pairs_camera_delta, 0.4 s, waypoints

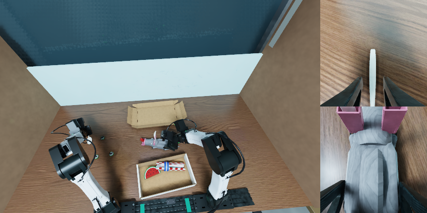R 36 246 889, -64 41 65, 17 -75 64, 62. L -533 171 947, -31 -2 95, 89 -36 29, 26. Camera 872, -2 -65 -76

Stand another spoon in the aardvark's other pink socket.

R: position x=+4 y=+9 z=+2 rotation rx=-0.7 ry=+0.5 rz=-0.2 grip=-41 | L: position x=-1 y=+30 z=+38 rotation rx=-0.8 ry=+0.6 rz=-0.7 grip=-1
